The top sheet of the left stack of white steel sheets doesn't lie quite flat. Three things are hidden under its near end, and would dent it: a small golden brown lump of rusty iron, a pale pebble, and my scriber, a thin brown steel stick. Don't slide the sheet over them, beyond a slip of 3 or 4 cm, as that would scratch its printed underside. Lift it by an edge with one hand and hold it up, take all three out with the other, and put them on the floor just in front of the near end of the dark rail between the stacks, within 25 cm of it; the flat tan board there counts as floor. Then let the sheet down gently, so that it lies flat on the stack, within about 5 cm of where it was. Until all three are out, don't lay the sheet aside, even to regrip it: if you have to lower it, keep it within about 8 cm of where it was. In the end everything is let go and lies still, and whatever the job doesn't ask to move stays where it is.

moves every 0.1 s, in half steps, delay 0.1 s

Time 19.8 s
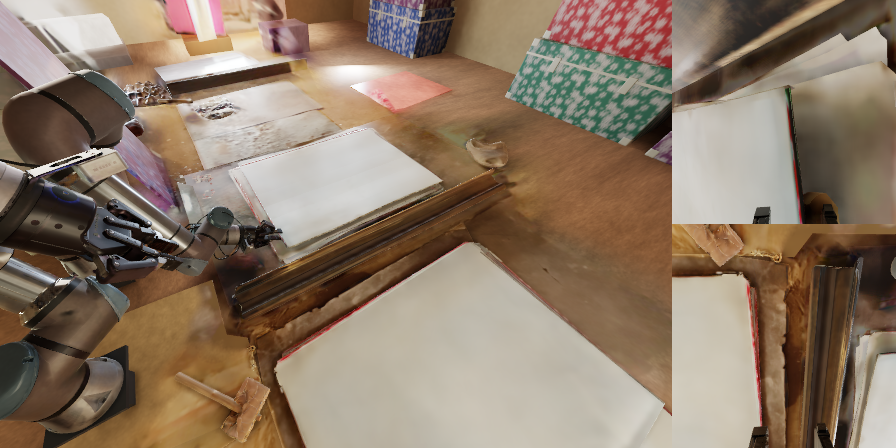C549 R437583303540588525449499586030 L442705408574553542455585473032

L504506488
L504506488
L504506488
L504506488
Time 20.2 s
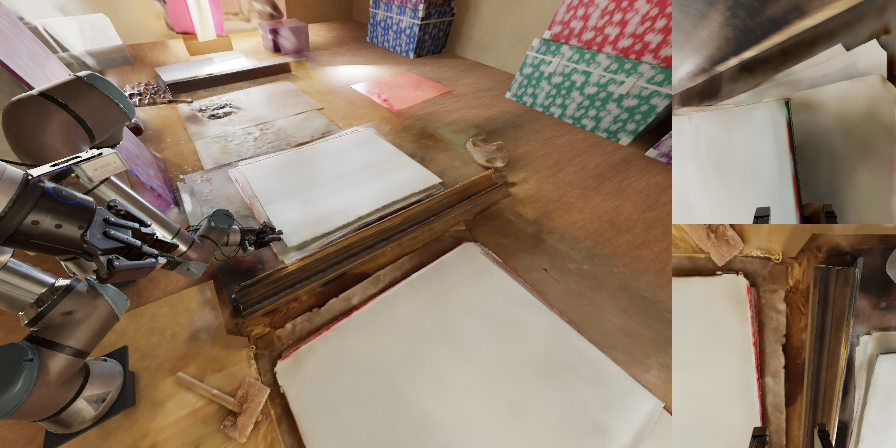C549 R437583303540588525449499586030 L443705407574553542455585473032

L502506489
L503506491
L502506492
L502506492
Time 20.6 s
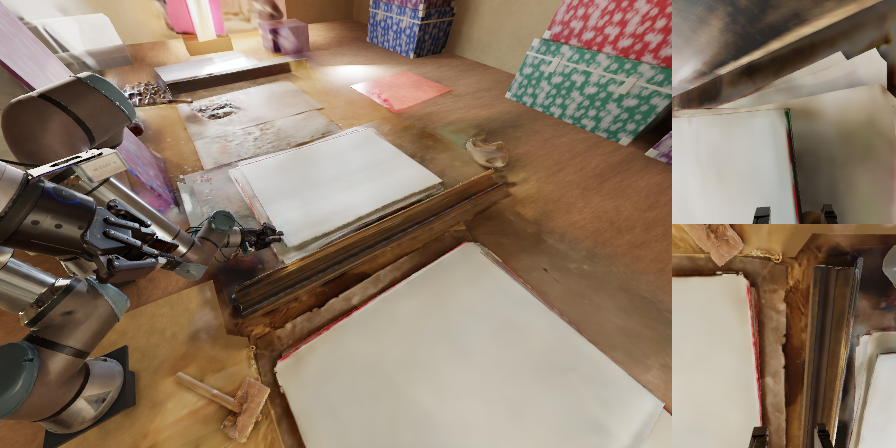C549 R437583303540588525449499586030 L444705405574553542455585473032

L502506492
L501506494
L501506494
L501506494
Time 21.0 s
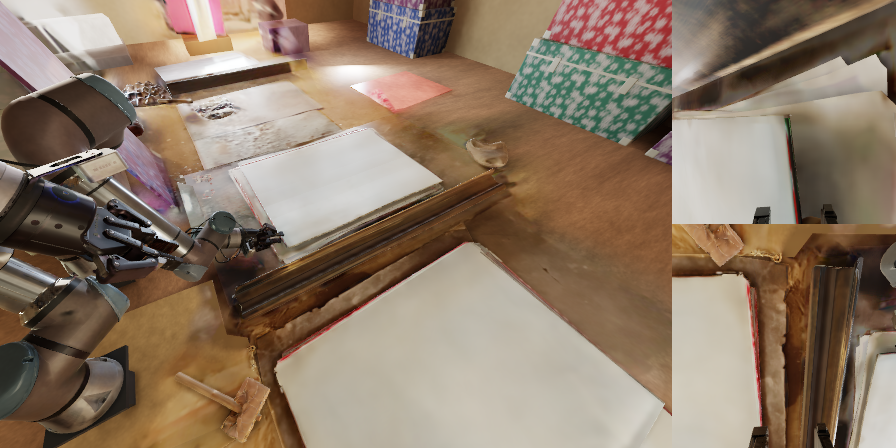C549 R437583303540588525449499586030 L444705405574553542455585473032

L501506494
L502506492
L502506492
L502506492
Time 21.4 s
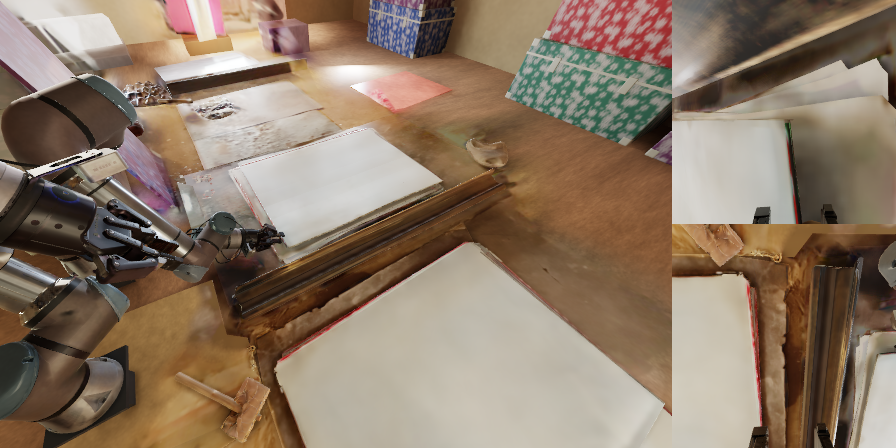C549 R437583303540588525449499586030 L445705404574553542455585473032

L501506494
L499506496
L499506498
L499506498
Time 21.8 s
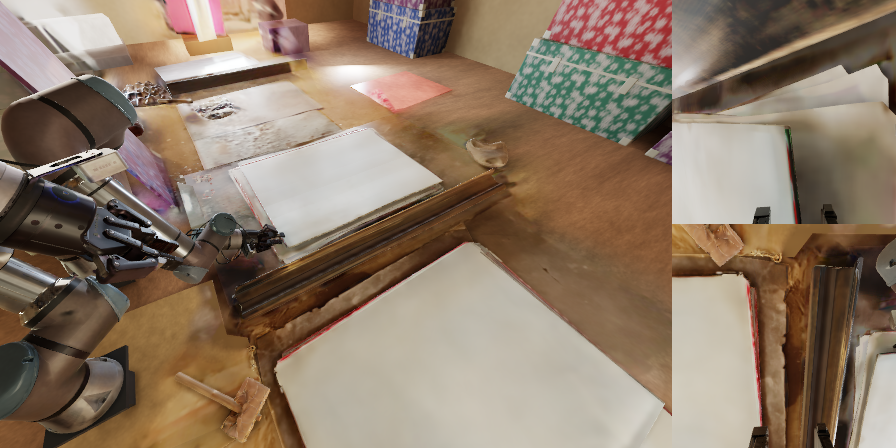C549 R437583303540588525449499586030 L445705403574553542454585473032

L497504499
L497504499
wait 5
L504500502
L514500507
L519502511
L518502510
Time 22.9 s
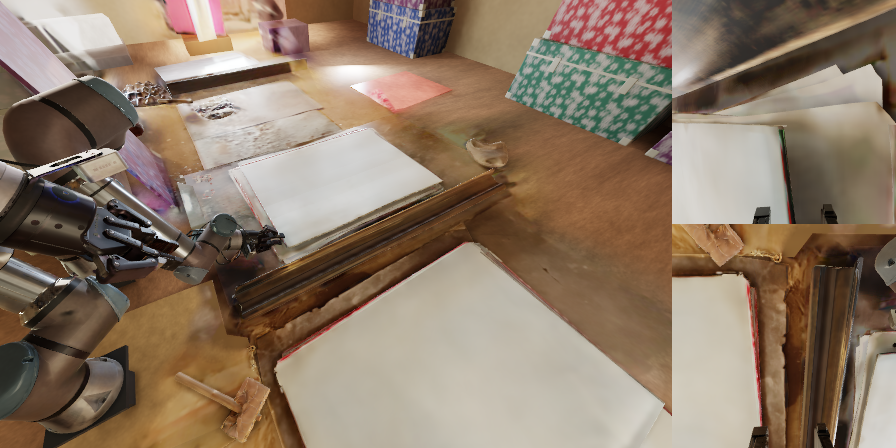C549 R437583303540588525449499586030 L445706403573553542454585473032

L513500508
L508500504
L505500504
L504500502
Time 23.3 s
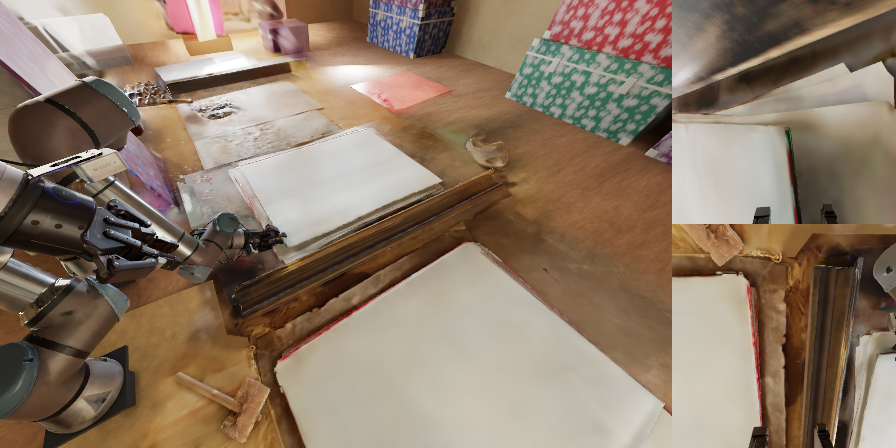C549 R437583303540588525449499586030 L447706404573553542454585473032

hold
L503498501500500500468
L503498501500500500468
L503498501500500500468
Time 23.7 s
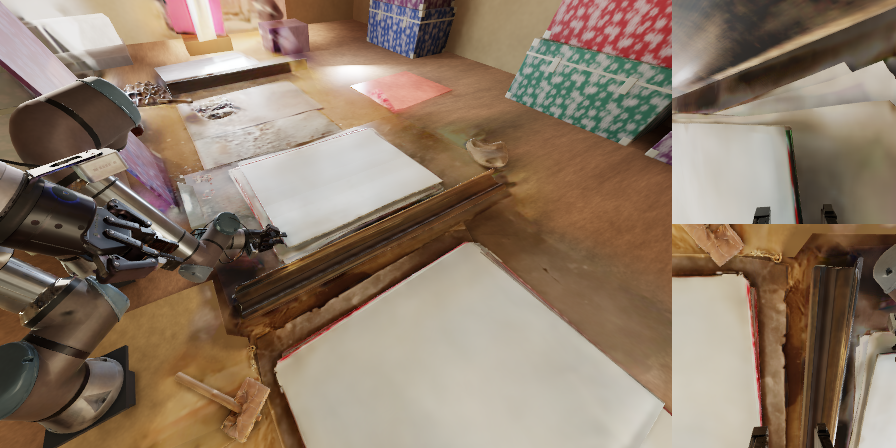C549 R437583303540588525449499586030 L447706404573553542454585473032

hold
L501498502500500500479
L500498500500500500489
L500500500500500500489
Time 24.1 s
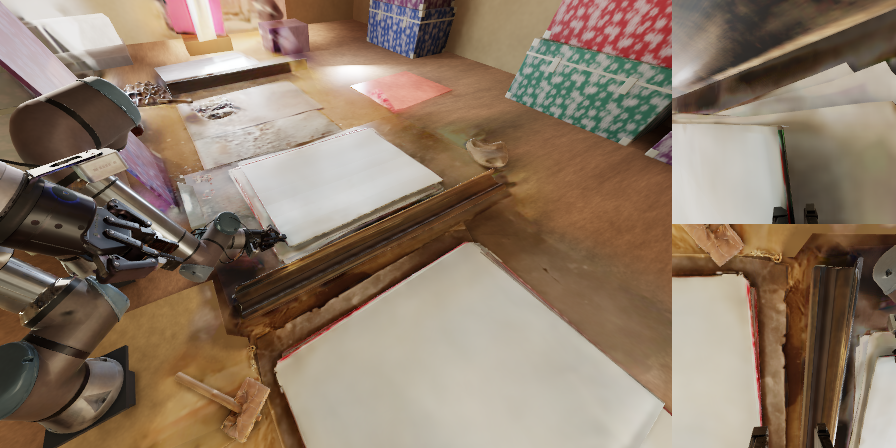C549 R437583303540588525449499586030 L448706405573553542454585473011

L500500500500500500489
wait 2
L500488500
L500476500
L501446502
L503418501
L507382503
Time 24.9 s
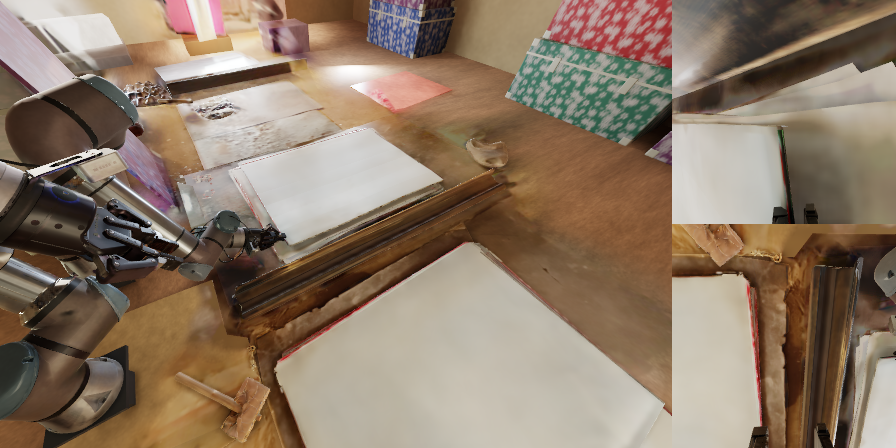C549 R437583303540588525449499586030 L448702405573553542454585473011

L511352505
L517330508
L521316510
L515356509
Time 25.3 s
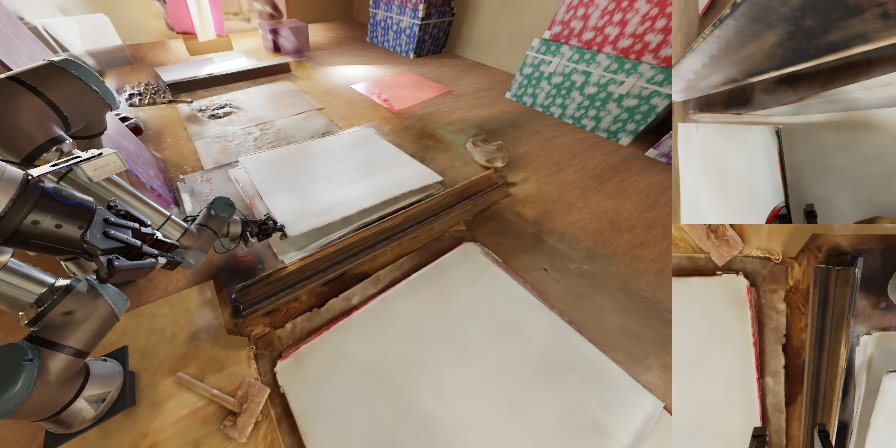C549 R437583303540588525449499586030 L449685405573553542454585473011

L519352511
L522348512
L529334515
L535322517
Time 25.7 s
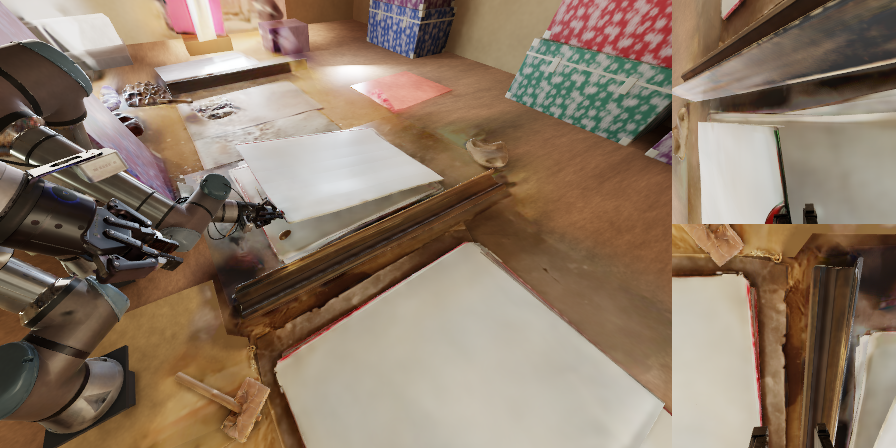C549 R437583303540588525449499586030 L451669407573553542454585473011

L529360515
L533356517
L537352519
L534364518
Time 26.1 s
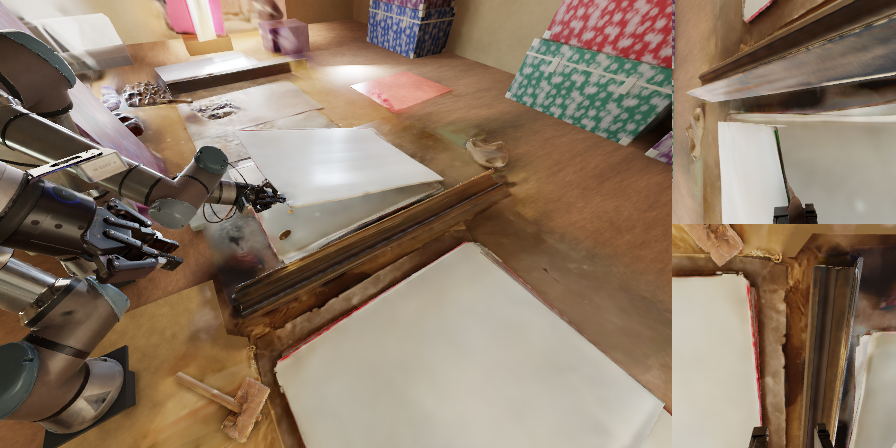C549 R437583303540588525449499586030 L455649409573553542454584473011

L533380517
L522414512
L514446507
L509470503
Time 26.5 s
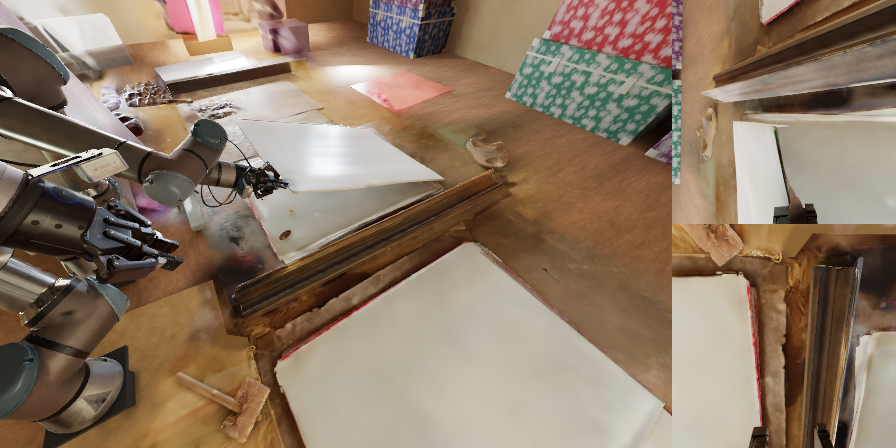C549 R437583303540588525449499586030 L459636411573554542454584473011

L506484501
L503490501
L502494499
L502496499
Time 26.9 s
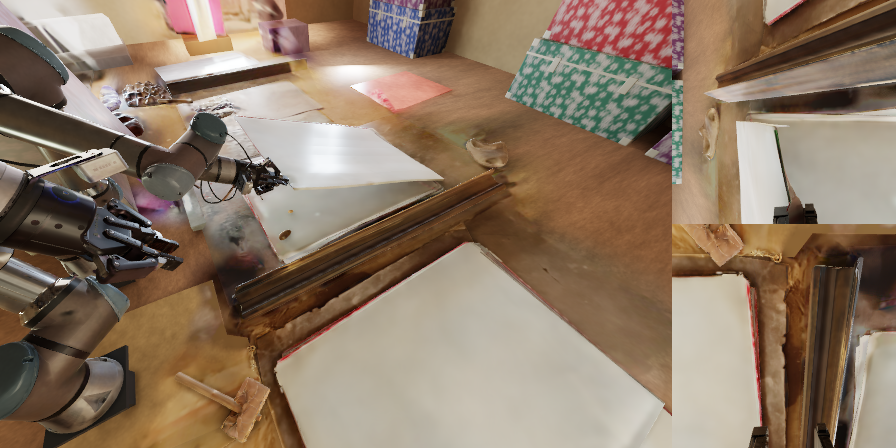C549 R437583303540588525449499586030 L459634412573553542454584473011

hold
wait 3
L501486504
L499472510
L501436523499502503490
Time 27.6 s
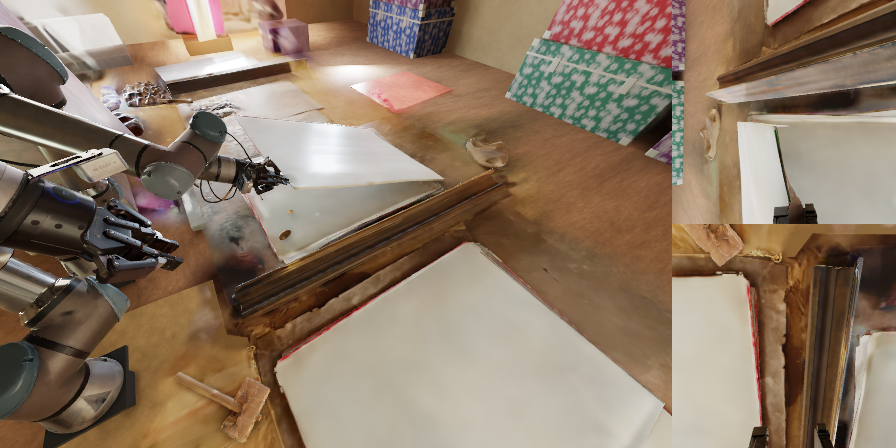C549 R437583303540588525449499586030 L460633412573553542454585473011

L503406537
L507372551498504504490
L509350561498506504490
L513336571498506504490
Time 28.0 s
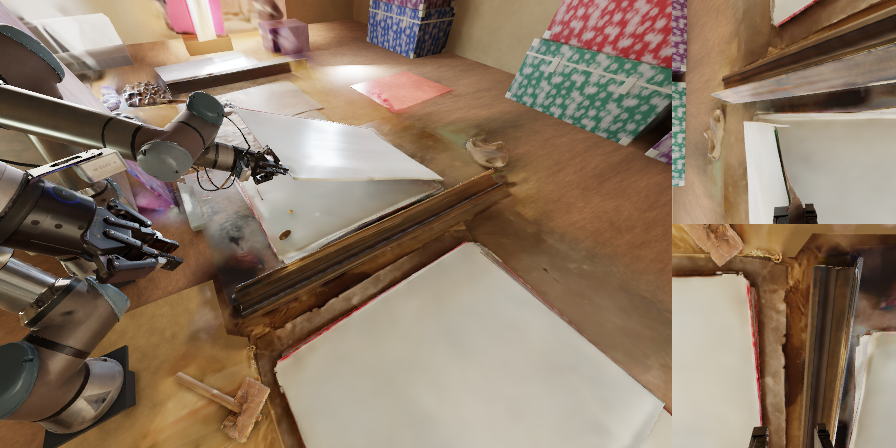C549 R437583303540588525449499586030 L460623415573554541453584473011

L510370556498504504490
L512368559498504504490
L516370561499504506490
L522362569497506507490
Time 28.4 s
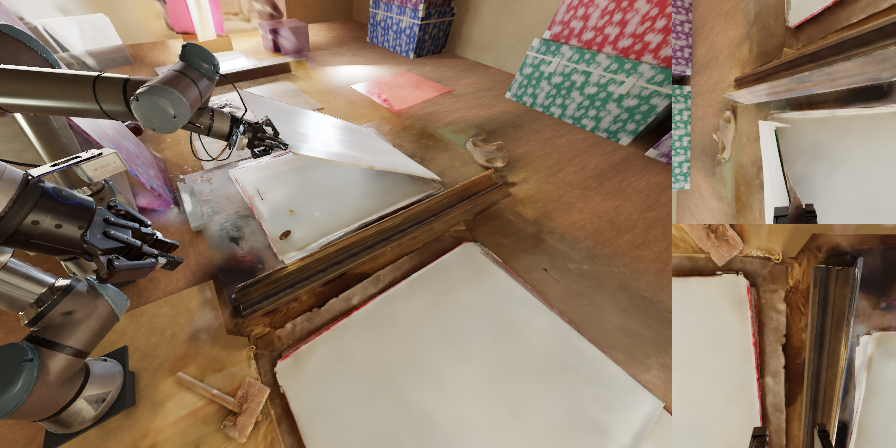C549 R437583303540588525449499586030 L462605422574555539451583474011

L521372565499504506490
L521388561499504506490
L514424543
L509454528
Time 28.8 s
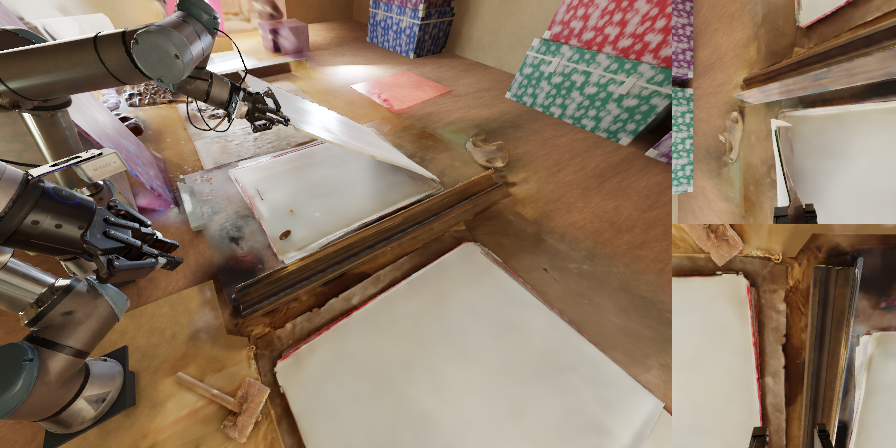C549 R437583303540588525449499586030 L465588431573557537449582474011

L504478517
L501492509
L501500504
L501504502
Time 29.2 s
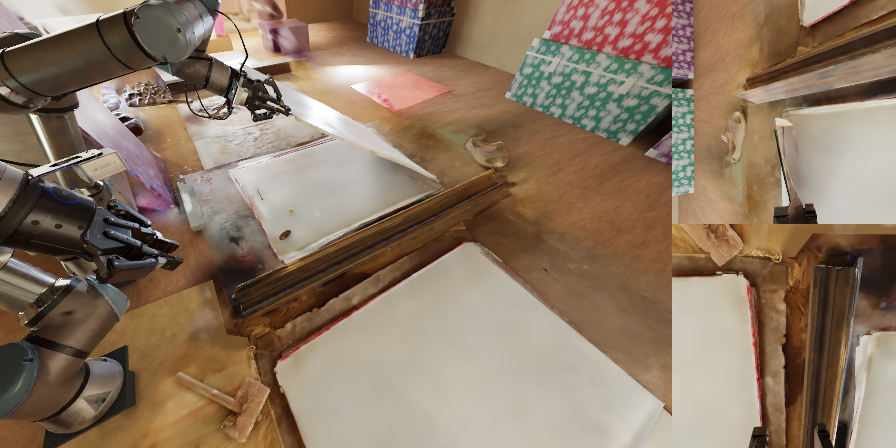C549 R437583303540588525449499586030 L466584433573558536448581474010

L500508500
L499508498
L499506498
L499506498
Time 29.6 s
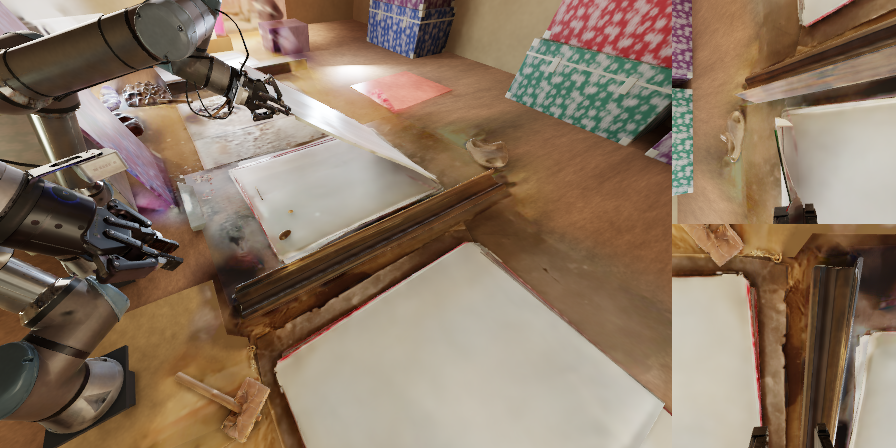C549 R437583303540588525449499586030 L466585433573558536448581474010

hold
L499496498
L499494498
L501494497
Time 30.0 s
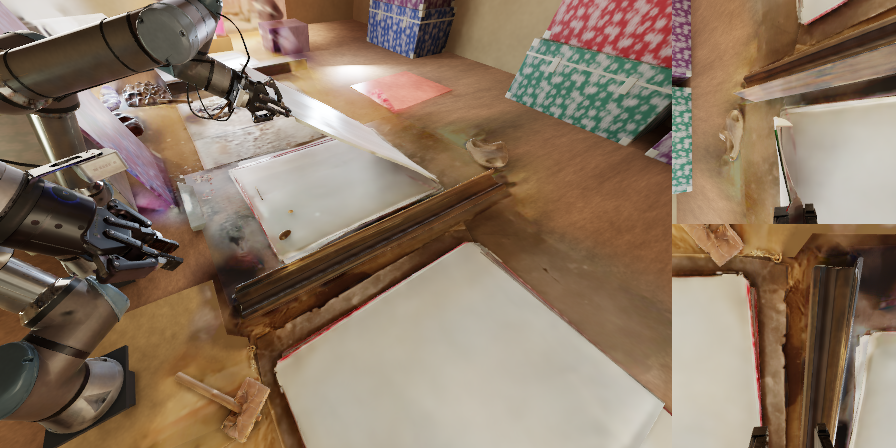C549 R437583303540588525449499586030 L466586433572558537448581474010

L501496497
L501496497
hold
hold
hold
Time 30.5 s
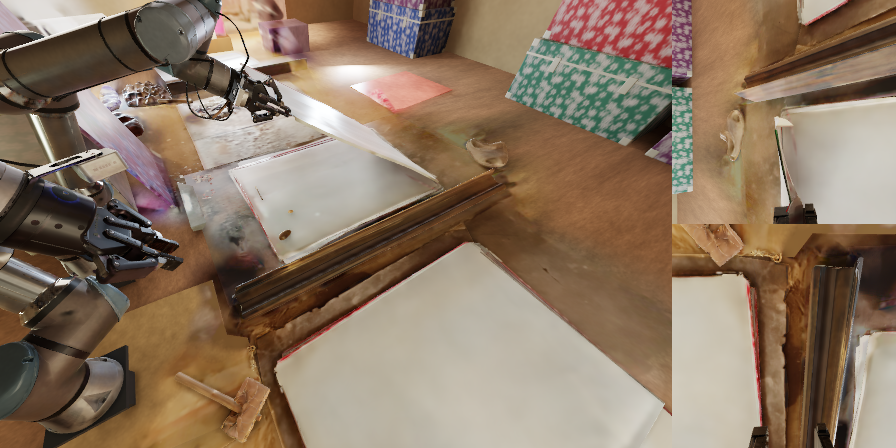C549 R437583303540588525449499586030 L465585433573558537448581474010

hold
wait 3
R504500502
R517504511498494501500
R537510523497486502500
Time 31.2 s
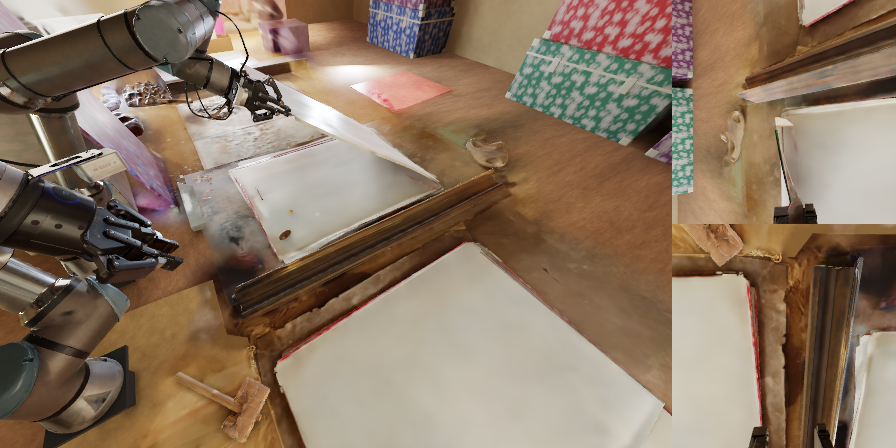C549 R437583303540588525449499586030 L465585432573558536448581474010

R561520541495476503500
R586532565493466504500
R609550596490456507500
R625572628488446508500
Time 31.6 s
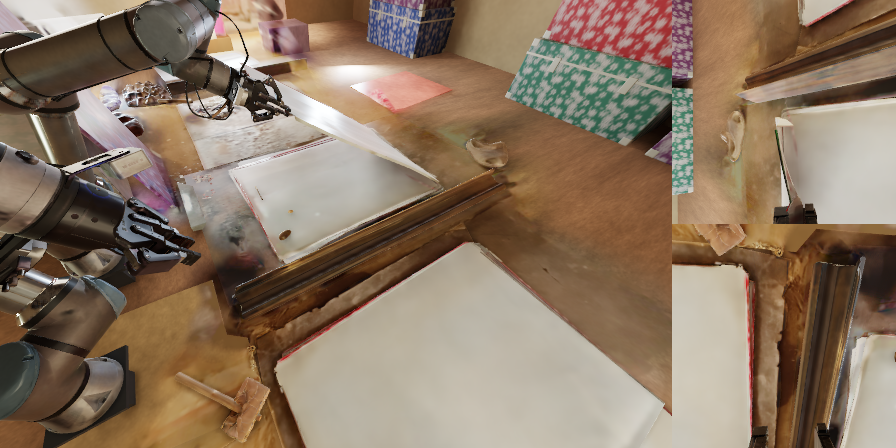C549 R443585307536589527442499582030 L466585432573558536448581474010

R635600668486438507500
R632630707486432507500
R600610674489446505500
R587634704488444503500
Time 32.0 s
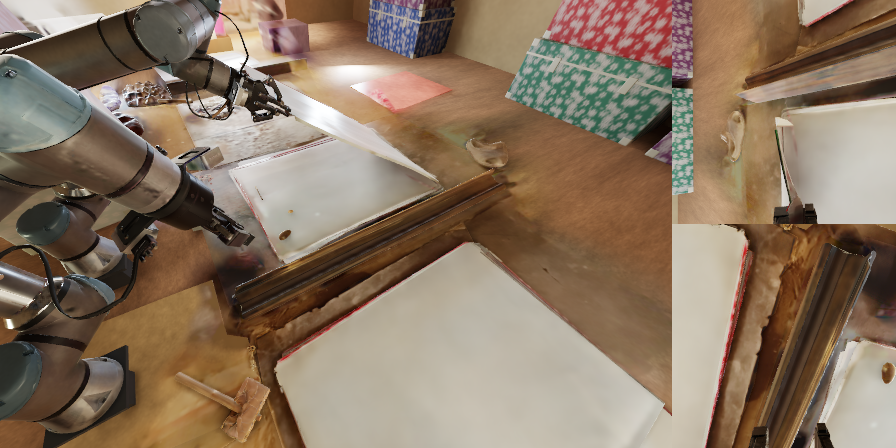C549 R458596325527592530424501565030 L466585432573558536448581474010

R569660735486440504500
R549634690488452503500
R533666728487446502500
R516626669489460502500
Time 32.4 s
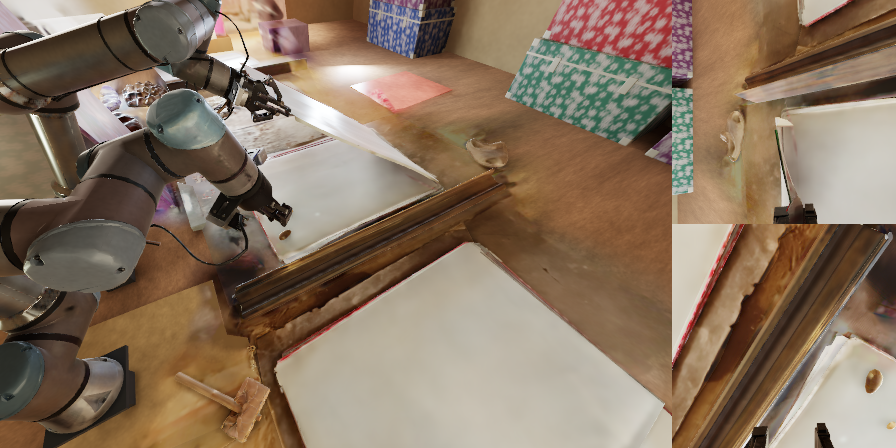C549 R468612349518594530411502546030 L465585432573558536448581474010

R498660707488454501500
R492624659491466501500
R470664697490456499500
R442698725488450501500
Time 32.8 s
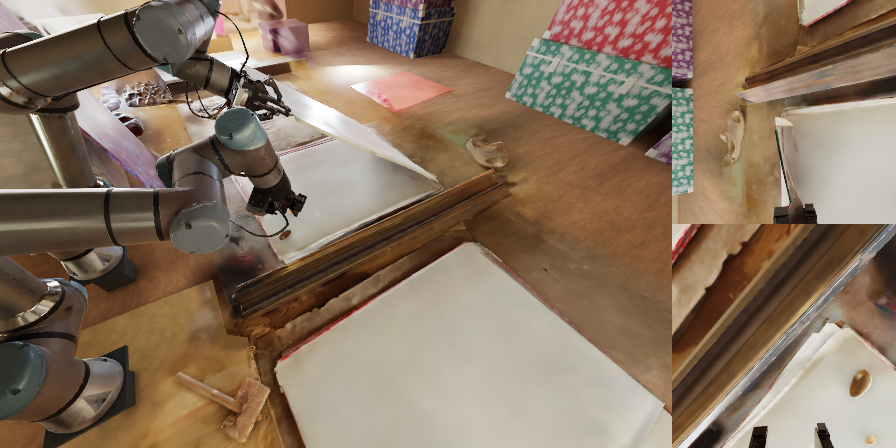C549 R469629372512595528405503530030 L465585432573558537448581474010

R448666686490458499500
R421690700488454501500
R437640644492468498500
R417660653492464498500
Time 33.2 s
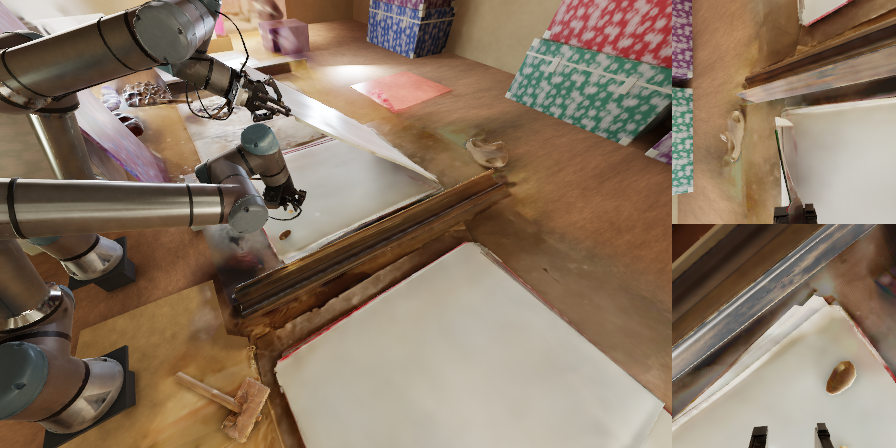C549 R461653398506596525401504509030 L465585432573558537448581474010

R402670653492462498500
R417636622492470498500
R411638616492470498500
R416622598494474499500
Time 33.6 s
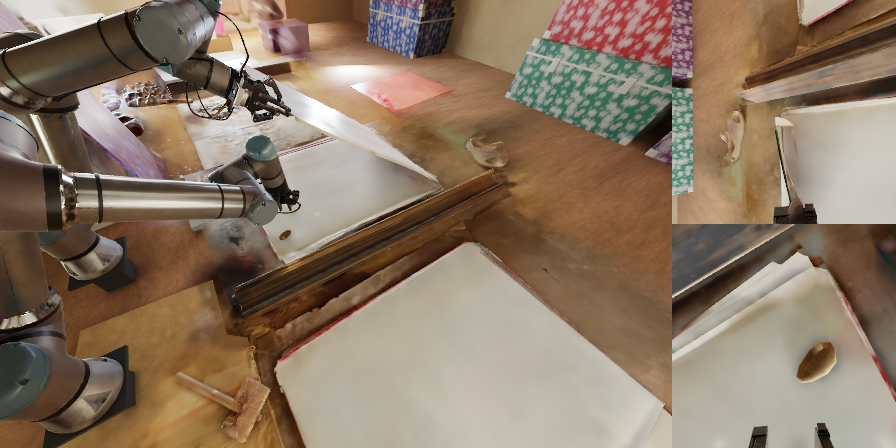C549 R451671415504597523400505495030 L465585432573558537448581474010

R429600578494478499500
R450572555497486499500
R469544533497490499500
R485524517
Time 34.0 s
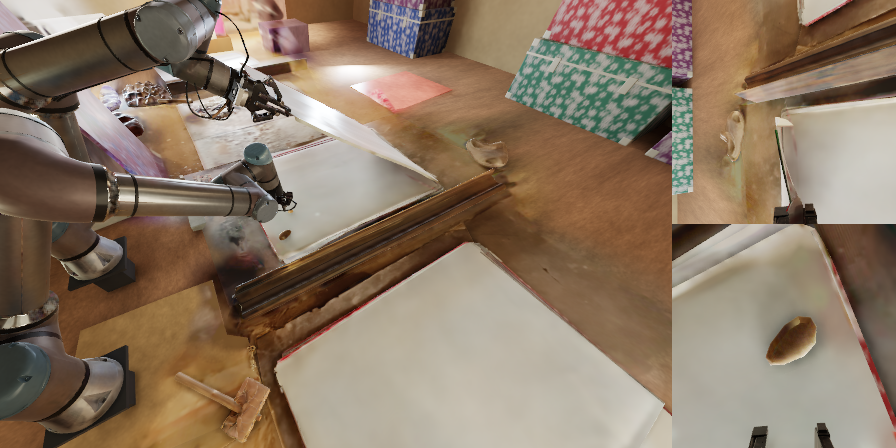C549 R443682423502598521401505487030 L465585432573558537448581474010

R494512509
R498506504
R499504503
hold
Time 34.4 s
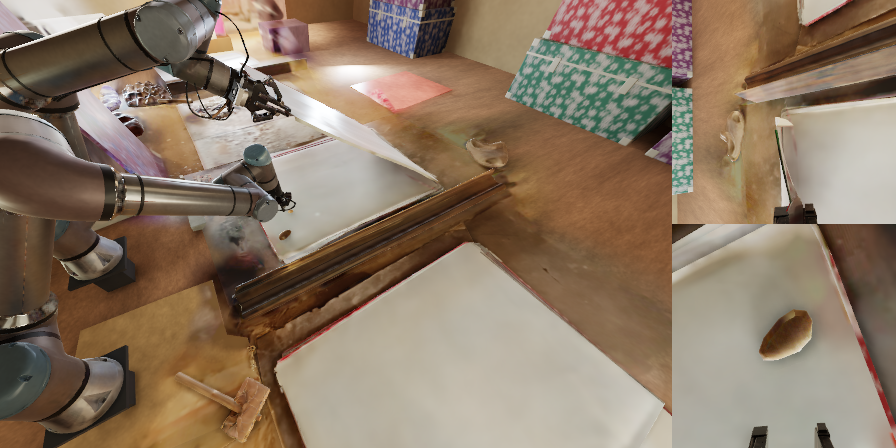C549 R442683424502598521401505486030 L465585432573558537448581474010

hold
R500500507
R497500528500498500500
R490504562498494501500
R480508600497488502500
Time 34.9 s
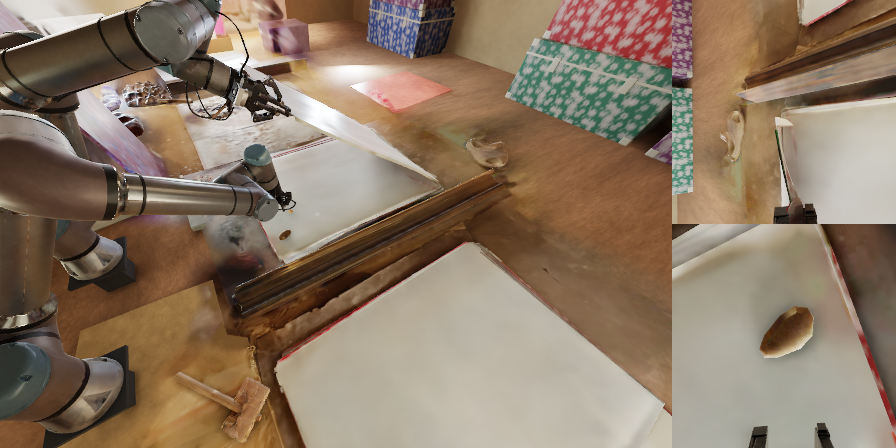C549 R442683426502598521401505485030 L465585432573558537448581474010

R467512639497482502500
R450518672495478503500
R430522695494474502500
R405528709492470503500
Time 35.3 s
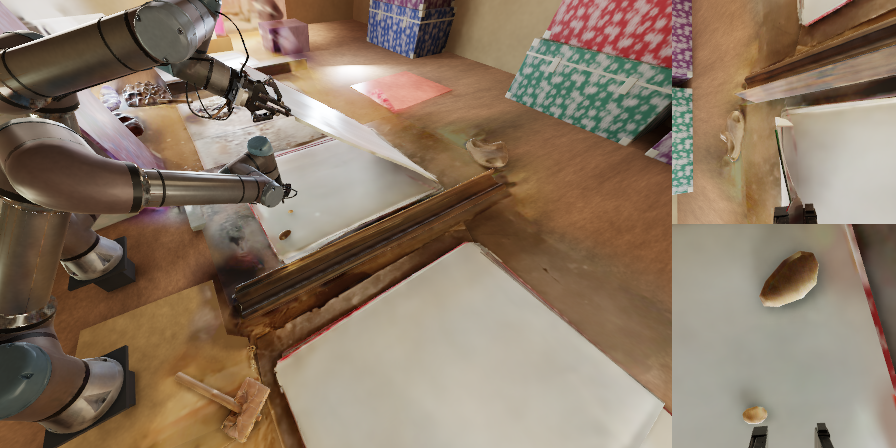C549 R438685444499598519403504477030 L465585432573558537448581474010

R381532712492468503500
R361536707491468501500
R345538693491468501500
R336540673491470501500
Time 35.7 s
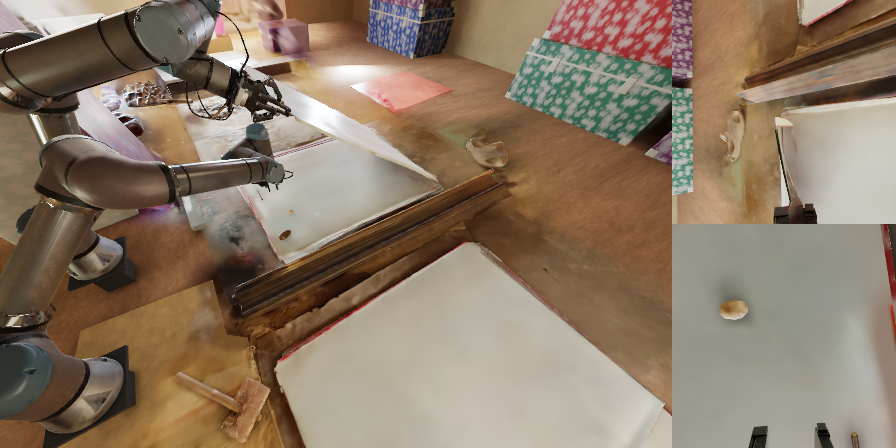C549 R426688466497599516406502466030 L465585432573558537448581474010

R335540650491472501500
R345536621494476502500
R367530593494480502500
R398522563496486501500
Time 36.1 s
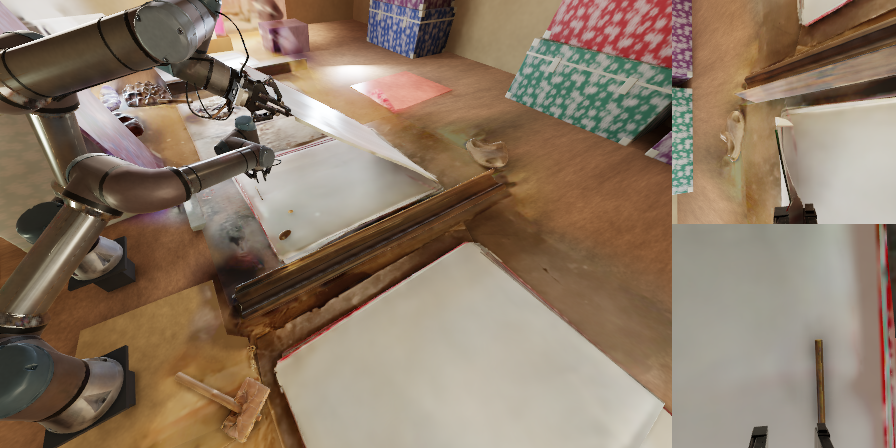C549 R407693486495599512411501455030 L465585432573558537448581474010

R433514540497490499500
R461508521
R479504509
R491502504
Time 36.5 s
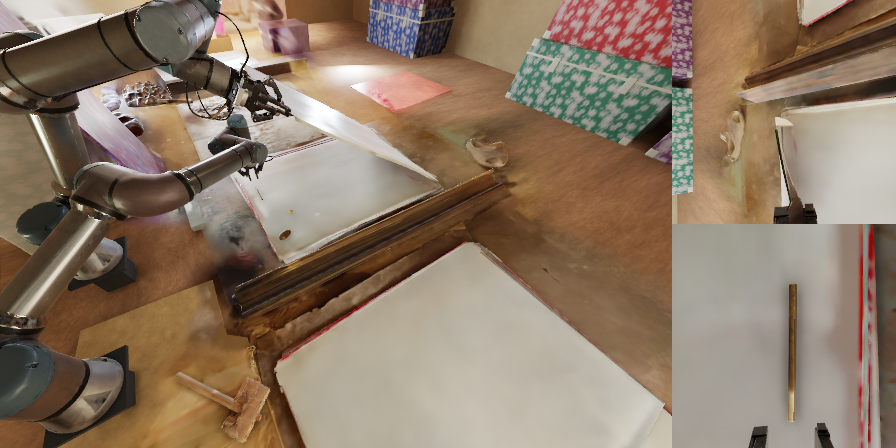C549 R397695492494599511413500450030 L465585432573558537448581474010

R496502501
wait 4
R515528478493502497500
R540580437482502490500
R552606415475502488500
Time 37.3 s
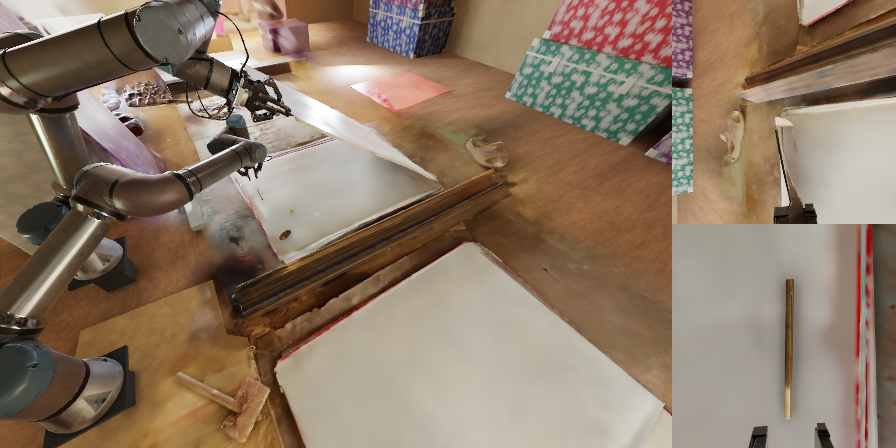C549 R397696491495599510413500450030 L465585432573558537448581474010

R549594425478502488500
R533568445485500491500
R520540468492500496500
R511520483
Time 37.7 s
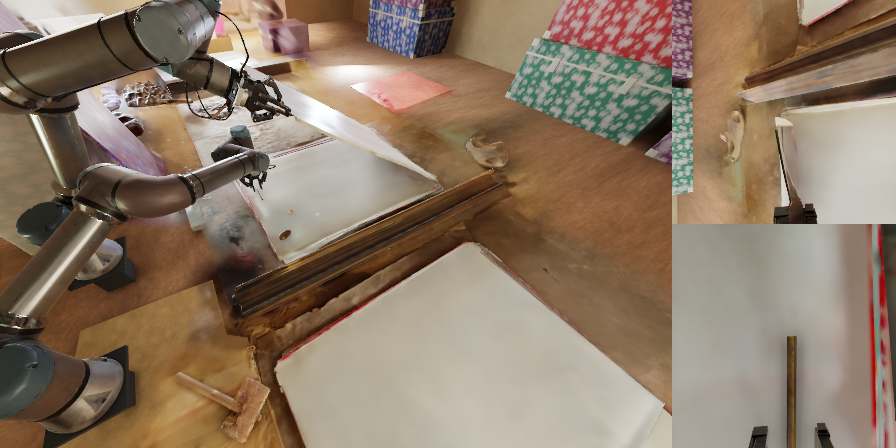C549 R402707482500600501413500450030 L465585432573558537448581474010

R506510491
R504504495
hold
R503496501
